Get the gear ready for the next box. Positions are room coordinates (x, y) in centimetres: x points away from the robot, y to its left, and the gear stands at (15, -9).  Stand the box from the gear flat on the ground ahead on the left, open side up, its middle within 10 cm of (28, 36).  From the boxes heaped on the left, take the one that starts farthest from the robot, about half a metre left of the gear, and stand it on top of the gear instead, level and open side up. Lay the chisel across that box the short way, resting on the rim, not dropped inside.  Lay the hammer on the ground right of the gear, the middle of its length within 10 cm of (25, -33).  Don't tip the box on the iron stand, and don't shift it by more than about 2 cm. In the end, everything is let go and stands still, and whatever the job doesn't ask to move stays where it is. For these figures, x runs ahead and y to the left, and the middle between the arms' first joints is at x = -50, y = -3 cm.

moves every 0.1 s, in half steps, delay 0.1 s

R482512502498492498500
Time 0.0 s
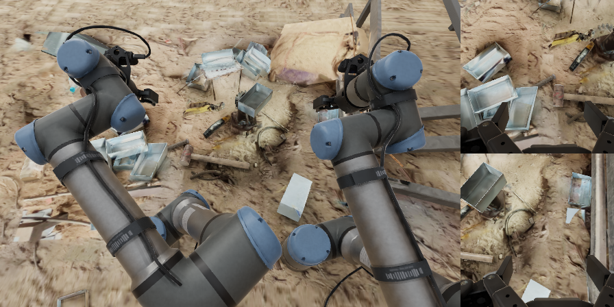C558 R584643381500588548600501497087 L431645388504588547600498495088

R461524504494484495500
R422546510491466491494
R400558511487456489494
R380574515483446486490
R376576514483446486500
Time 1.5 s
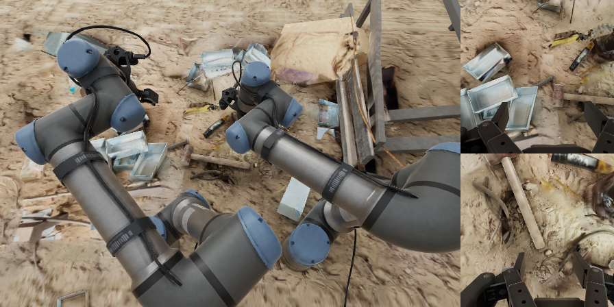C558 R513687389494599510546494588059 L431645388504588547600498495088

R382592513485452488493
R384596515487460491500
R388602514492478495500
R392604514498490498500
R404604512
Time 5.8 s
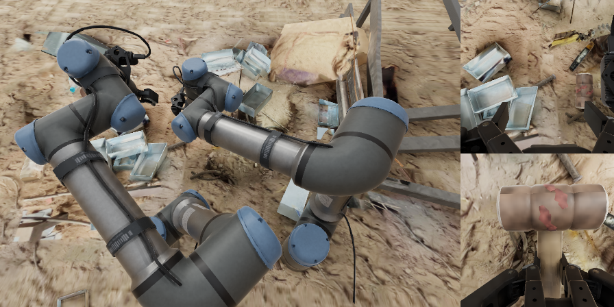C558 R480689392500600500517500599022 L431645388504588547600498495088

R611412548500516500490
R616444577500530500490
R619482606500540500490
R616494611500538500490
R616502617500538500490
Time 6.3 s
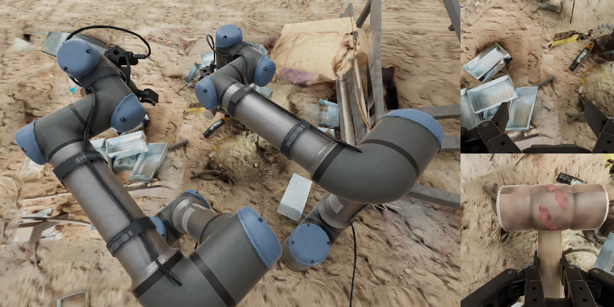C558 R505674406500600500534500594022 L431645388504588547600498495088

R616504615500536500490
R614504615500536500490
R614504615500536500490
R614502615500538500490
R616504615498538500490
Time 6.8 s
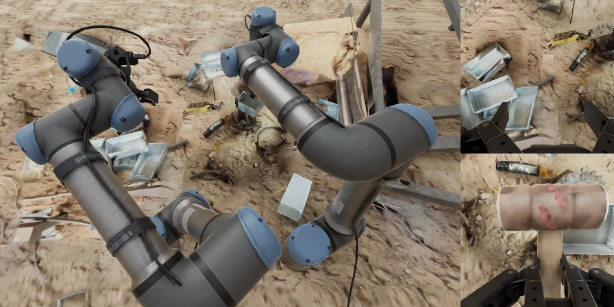C558 R530675432500600500559500581022 L431645388504588547600498495088

R612516617498538500490
R610528617500538500490
R600552614500526500490
R594566613500514500490
R582588610
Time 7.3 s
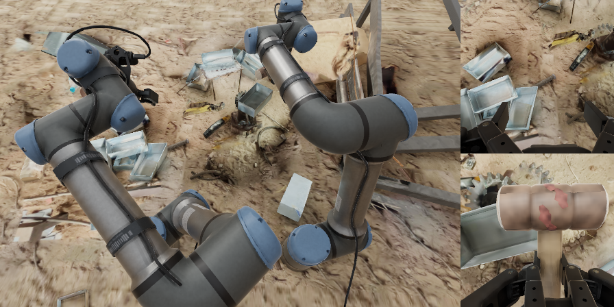C558 R555681458500600500578500563022 L431645388504588547600498495088

R575600605
R558620591
R546630579
R524648555
R510654539
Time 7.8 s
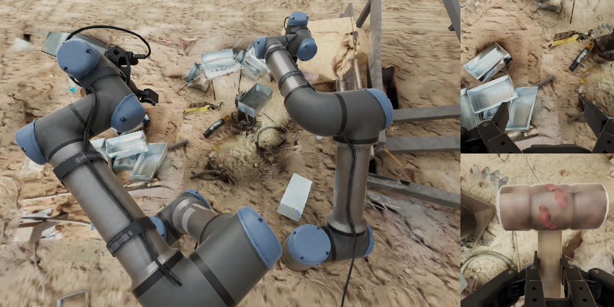C558 R569706479500600500578500562022 L431645388504588547600498495088

R494650519
R491642513
R491608505
R494580503
R498550502
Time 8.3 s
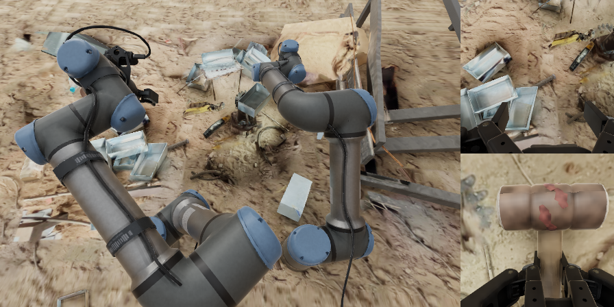C558 R568735484500600500578500562022 L431645388504588547600498495088

R498544500
R498526500
R498512500
hold
hold
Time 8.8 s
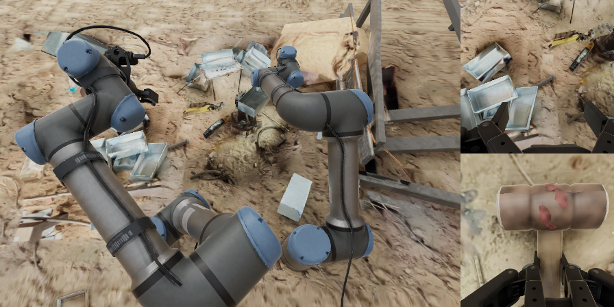C558 R568742484500600499578500562022 L431645388504588547600498495088

hold
R500502500500500500521
R500500500500500500521
R500500500500500500521
R500502498500500500514
hold
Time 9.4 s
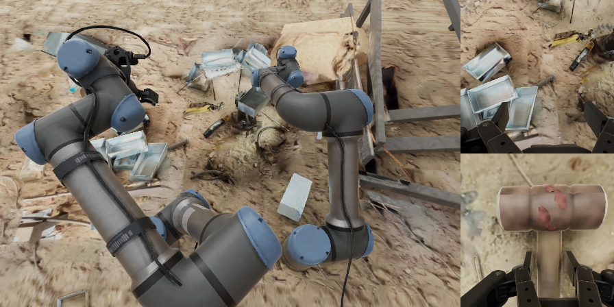C558 R567742484500600500578500562043 L431645388504588547600498495088

hold
hold
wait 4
R500472500
R500446500
R497396494
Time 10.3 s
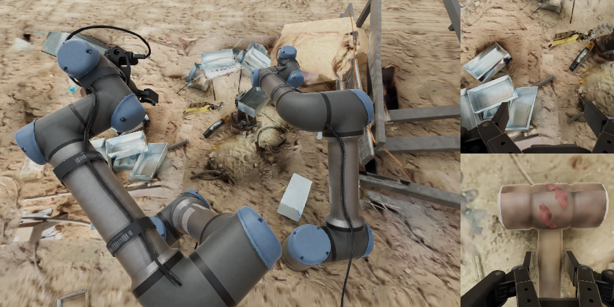C558 R568740484500600500578500562043 L431645388504588547600498495088

R491372489
R485350476
R479348468
R474348459 L490514515496494498500
R474348459 L481530530492488497500
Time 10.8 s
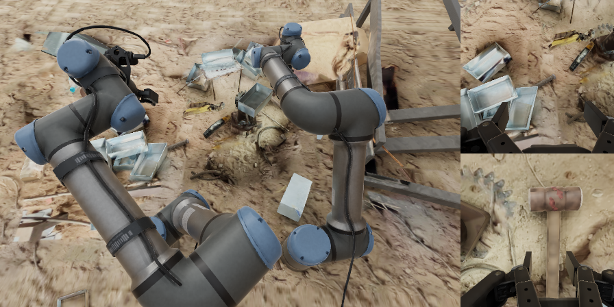C558 R565710479500600499578500562043 L431645388504588547600498495088

R471352453 L461558558485476494490
R467354448 L452576573481470494490
R462388440508516501495 L440590588477464491483
R461416437516534500495 L438590592477464491491
R463454436524556501500 L437592596477462489484
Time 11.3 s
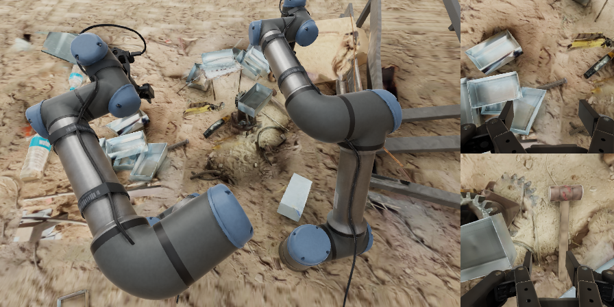C558 R557680467500600502582499558041 L421660402500593536598494516074

R462468442530566501500 L437594596477462489491
R462486442532574502500 L437594596477460489485
R461492437534574500500 L437594596475460491493
R461498433532574500500 L437594596475462491485
R459500431532574500500 L437594596475462491492
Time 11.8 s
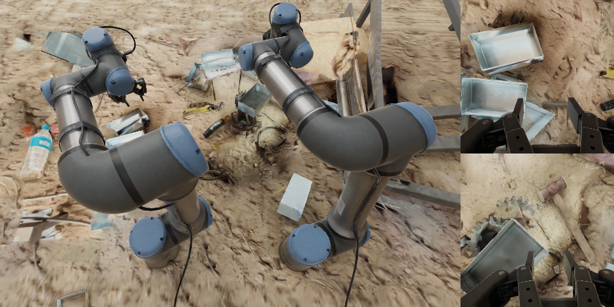C558 R550674455506597522599491513038 L408679422499598519589492544055

R459498431532574502500 L444600592477462489485
R457500431534574502500 L452604591477462491493
R465512438532568502500 L469608581485478494493
R468524446528562501500 L482610574492492497500
R481544468516536500500 L494590554
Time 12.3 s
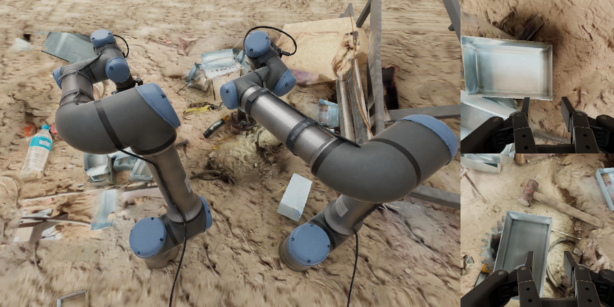C558 R540675438525589539587497451038 L395704444503600501573497568040

R490556483506516501500 L500566540
R498542498 L502532518
R498520500 L503514508
hold
hold
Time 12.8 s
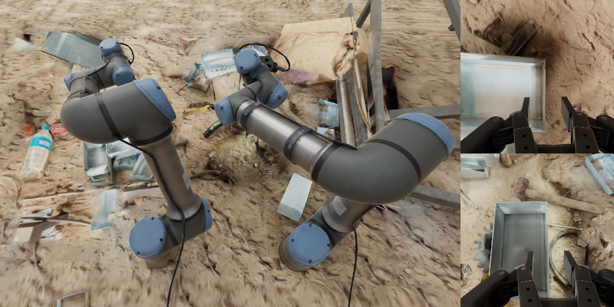C558 R538683435529587541581500441038 L395715450504600501573497568040

hold
R505520507 L504520498500504504500
R511538513 L509540493497508510500
R516550518 L509560489495508510500
R516550520 L507562491495504506500
R516546520 L502558496
R514542518 L502552498
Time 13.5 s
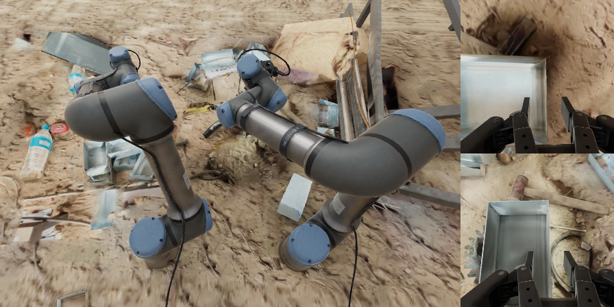C558 R540691438529587541581501441038 L396724449499600500576501565040

R509524509500502498461 L500532498500500500461
R506512503500502498461 L500516496500500500461
R502502500500502498462 L500502498500500500461
R500502500500500500479 L500498498500500500478
R500500500500500500495 L500498498500500500493
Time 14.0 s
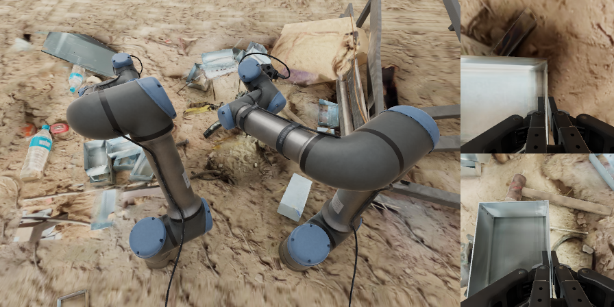C558 R542695440530586540580500440004 L396729449499600499576501565006

L498498498500500500495
L498498498500500500495
L500498498500500500495
R500474500 L496478504
R500446500 L491458509
R499434508500482500496 L484432518
R498444514500462500496 L479424522
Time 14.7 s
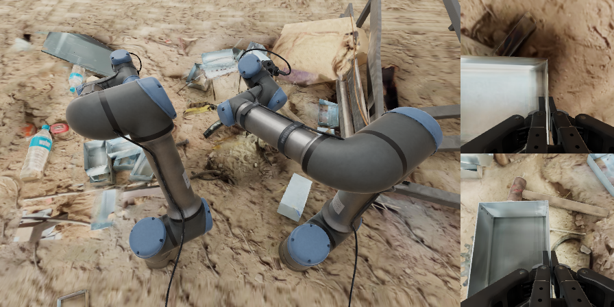C558 R542689440530587540581500441003 L396725450499600499576501565005

R500464516500456500496 L477412526
R501474512500462500496 L475406525
R501488508500480500496 L478418520
R502494504500490500496 L482436514
L491468507
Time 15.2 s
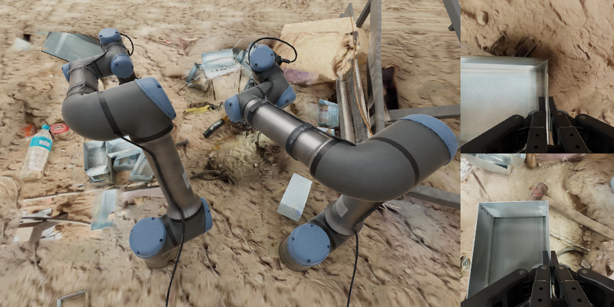C558 R541683443519587546593499464003 L391707455499600499576501565005

L496484504
hold
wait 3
R475502511500494500496 L491482505510508503495
R451502521500486500496 L485466510517516506495
R405504542500472500496 L476444517529528511495
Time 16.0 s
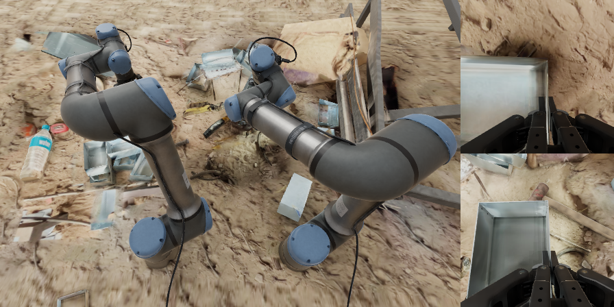C558 R541683443518587547593500464003 L390704456498600500577501564005

R379504553500464500496 L474434521533532512495
R356506565500458500496 L471428523537536514495
R352508566500456500496 L471428523537534512495
R350508568500456500496 L476442517531528511495
R350510566500456500496 L480452514525522509495
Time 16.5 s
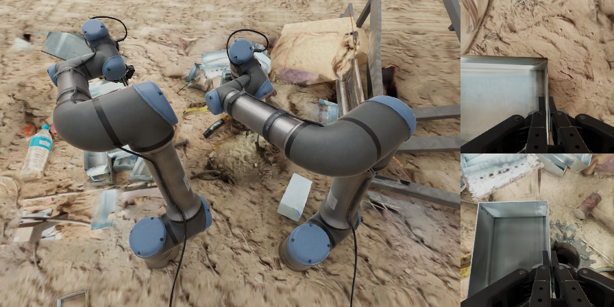C558 R512684456503587550600500494003 L384688462493595530591494541005

R350516564500458500496 L491474507513512506495
R350522562500458500496 L496488504506506503495
R351536558500474500496
R353546552500488500496
R356558549
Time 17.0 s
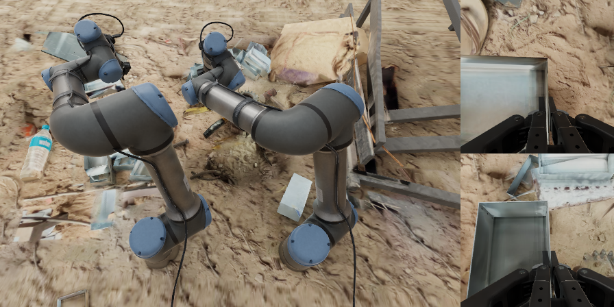C558 R478688471489586549597500522003 L382684463492592538594494533005

R358564547
R358568547
R358566545
R360570545
R364572543
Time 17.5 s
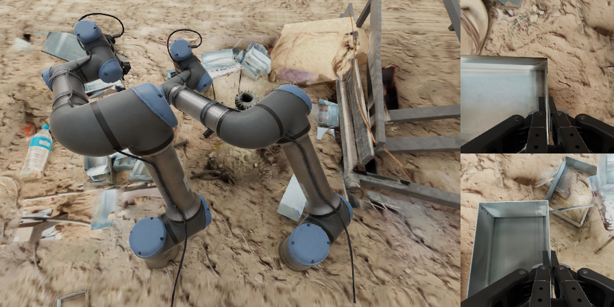C558 R446702482489586549597500522003 L382684463492592538594494533005

R389584538
R412596531
R443606522
R454608519
R475588511
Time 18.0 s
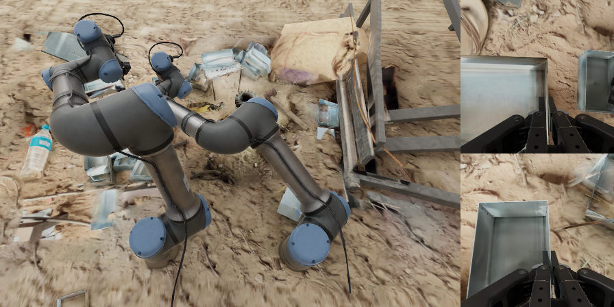C558 R425722489489586549597500522003 L382684463492592538594494533005

R483564506
R494544501
R496542500
R498526500
R498514498
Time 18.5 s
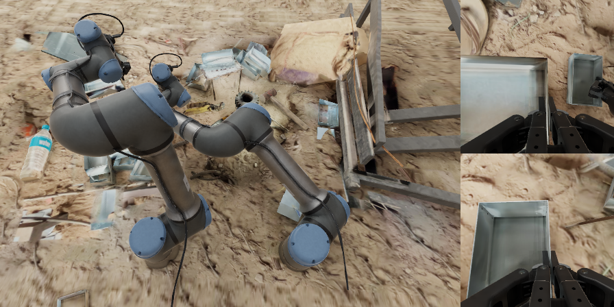C558 R422734491489586549597500522003 L382684463492592538594494533005

R498504498
hold
hold
R500502498500500500528
R500502500500500500528
R500500500500500500528
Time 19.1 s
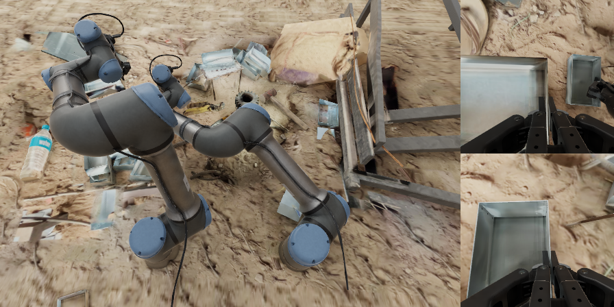C558 R422736491489587549597500522010 L382684463492592538594494533005

R500498500500500500515
hold
hold
hold
hold
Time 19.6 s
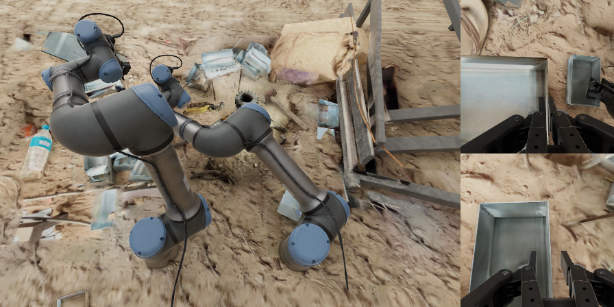C558 R422736491489587549597500522031 L382684463492592538594494533005

R501472494
R503448488
R510418463500486500500
R516410443498472500500
R524430412498440498506
R529456401498418496506
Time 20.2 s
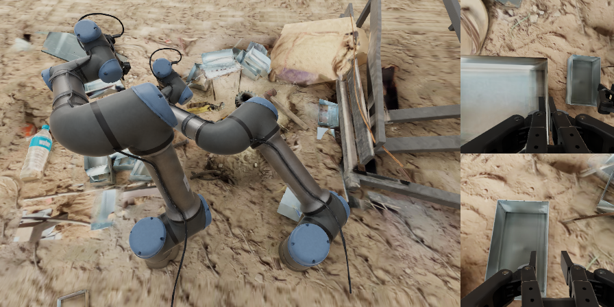C558 R424725485486587548596500530031 L382684463492592538594494533005

R538480390499402494510
R536480389497402494500
R537482385497402494508
R539484386499402494500
R541488388498402496508
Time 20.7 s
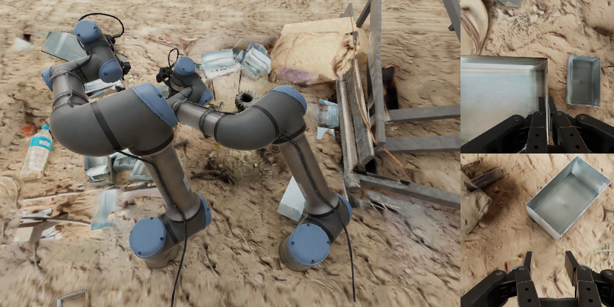C558 R431718461463589526554498584042 L382684463492592538594494533005

R538496390496402496505
R539512388496410496507
R541526384498416496500
R541552384498434496500
R537566387498446498500
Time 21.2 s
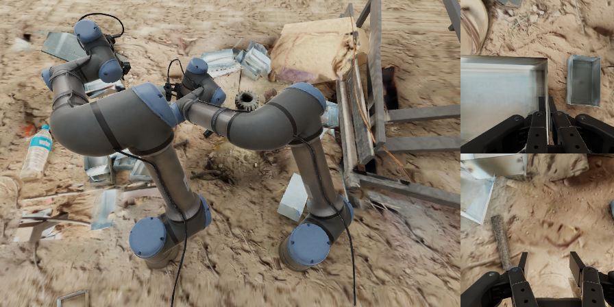C558 R441721432459591491478499597052 L382684463492592538594494533005

R528564415498466498500
R521546440500474500500
R507522473500488500500
R504508486500494500500
hold
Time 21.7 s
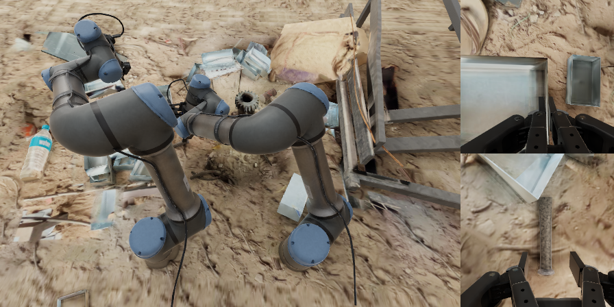C558 R446732417464591482455500589052 L382684463492592538594494533005

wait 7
R490522495
R483544490500504500500
R479560488
R481558488
R489538493500500500495
